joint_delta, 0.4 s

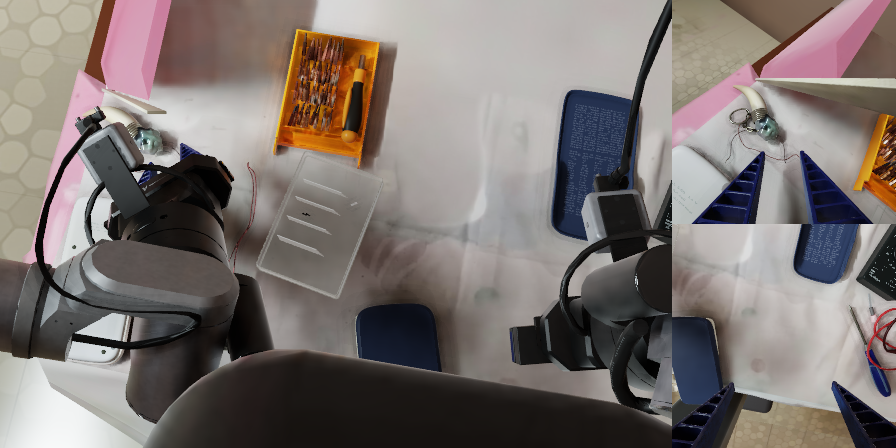R joints -63 -75 64 -139 -69 80 -22, 261 -198 127, 16 4 -99, 23 -97 0, 98. L joints -47 47 -82 -118 -3 98 -45, 389 218 48, 71 34 -61, 58 -78 24, 37. Camera 127 1 852, 27 4 -96, 16 -99 0

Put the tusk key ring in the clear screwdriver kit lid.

R500500500500500500500501 L505492524540517513480501
